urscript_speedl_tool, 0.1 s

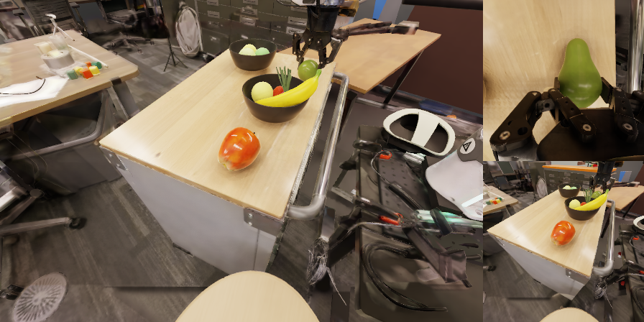R 212 272 630, -1 100 0, 78 1 -63, 59. Camera 310, -1 75 67, 100 1 0

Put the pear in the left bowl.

speedl(in_tool([-0.081, -0.001, -0.172, -0.01, -0.02, 1.07]), a=5)
rq_move(199)
